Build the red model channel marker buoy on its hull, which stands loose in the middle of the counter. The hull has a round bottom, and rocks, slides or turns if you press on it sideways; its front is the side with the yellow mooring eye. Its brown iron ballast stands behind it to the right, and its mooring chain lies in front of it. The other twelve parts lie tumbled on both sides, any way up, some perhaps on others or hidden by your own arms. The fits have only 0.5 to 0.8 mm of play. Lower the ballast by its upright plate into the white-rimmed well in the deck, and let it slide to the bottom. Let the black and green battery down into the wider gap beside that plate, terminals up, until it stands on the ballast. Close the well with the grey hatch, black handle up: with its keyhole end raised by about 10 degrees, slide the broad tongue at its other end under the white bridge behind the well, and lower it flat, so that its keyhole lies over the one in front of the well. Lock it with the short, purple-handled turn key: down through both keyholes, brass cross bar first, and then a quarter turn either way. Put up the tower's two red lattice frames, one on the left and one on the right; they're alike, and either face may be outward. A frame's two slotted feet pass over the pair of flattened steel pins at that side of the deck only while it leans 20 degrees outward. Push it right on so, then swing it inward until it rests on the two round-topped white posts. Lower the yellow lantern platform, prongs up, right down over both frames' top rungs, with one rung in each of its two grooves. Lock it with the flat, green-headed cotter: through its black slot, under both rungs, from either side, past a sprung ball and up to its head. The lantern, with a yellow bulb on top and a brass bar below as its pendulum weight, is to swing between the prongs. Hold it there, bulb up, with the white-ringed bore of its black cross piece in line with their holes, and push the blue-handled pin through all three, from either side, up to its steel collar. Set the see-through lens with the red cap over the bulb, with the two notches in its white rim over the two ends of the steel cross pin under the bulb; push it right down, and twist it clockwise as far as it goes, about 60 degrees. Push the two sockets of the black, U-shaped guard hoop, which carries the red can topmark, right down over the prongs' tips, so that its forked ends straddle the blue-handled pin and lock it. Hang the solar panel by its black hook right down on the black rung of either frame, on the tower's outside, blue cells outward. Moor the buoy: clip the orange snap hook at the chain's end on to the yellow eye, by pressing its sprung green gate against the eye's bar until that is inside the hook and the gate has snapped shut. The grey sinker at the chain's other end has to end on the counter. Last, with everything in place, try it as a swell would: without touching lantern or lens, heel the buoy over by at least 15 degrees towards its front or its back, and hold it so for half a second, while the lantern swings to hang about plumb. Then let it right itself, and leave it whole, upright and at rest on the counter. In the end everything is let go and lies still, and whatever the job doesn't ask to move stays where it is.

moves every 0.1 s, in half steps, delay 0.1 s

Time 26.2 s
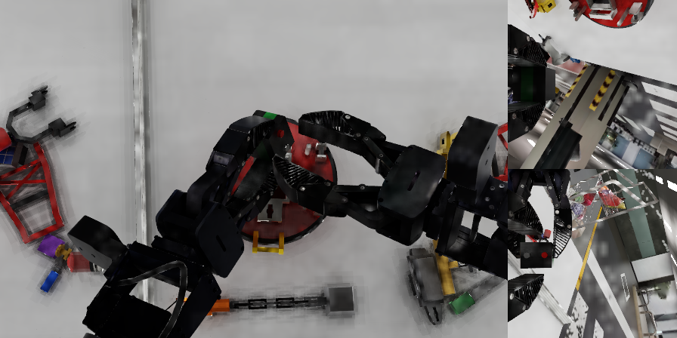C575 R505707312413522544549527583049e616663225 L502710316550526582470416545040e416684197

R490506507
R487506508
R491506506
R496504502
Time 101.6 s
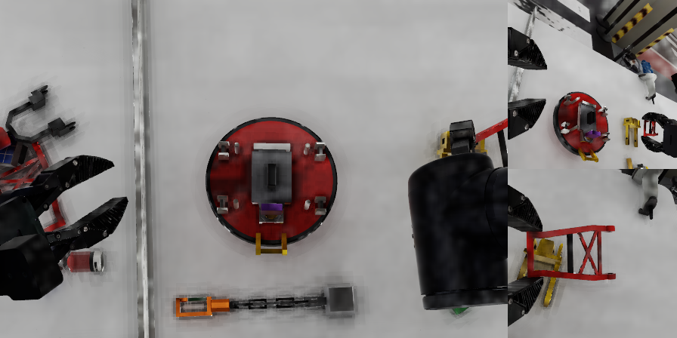C575 R565750319525582551523547415056e581627277 L459717303560557556533546418036e377641206

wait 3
R481468498 L492540504496504502500
R461436498 L482582507492508504500
R432428504492498517490 L477604507487510508500
R419438501485498529490 L474604511486512509500
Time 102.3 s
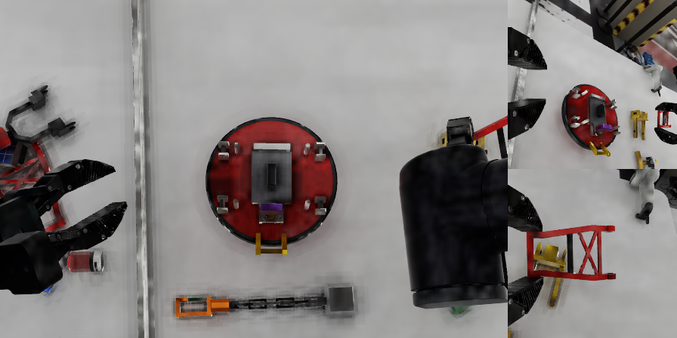C575 R558742318522585548521544413056e582621277 L457731303561562549527542414036e380647209

R419442504486500532490 L476600515488512509500
R413446502487498530490 L474600515491508508500
R412450501485498529490 L483560509495504504500
R412452501487498528490 L490520503
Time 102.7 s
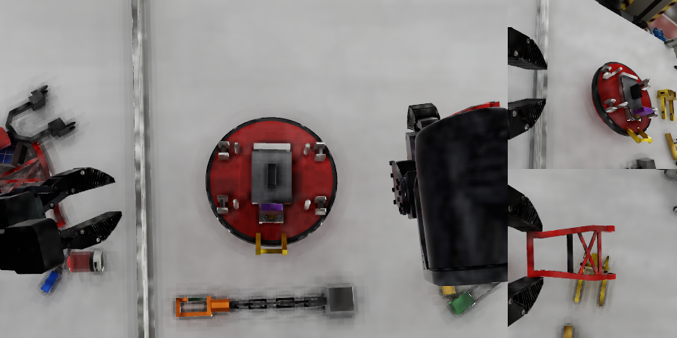C575 R542732316503593537512537408056e586610276 L453748305561568541519537409036e386655214

R410454502488500529490 L498500503
R411458498487500528490
R411462498486500525490
R409464501488500526490
